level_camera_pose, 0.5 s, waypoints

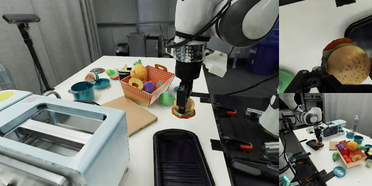R 141 311 446, 2 100 0, -43 1 -90, 68. Camera 431, -2 49 87, 100 4 0
R535578361502600500457501410068

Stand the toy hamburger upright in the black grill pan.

R527585341499600499456499410028
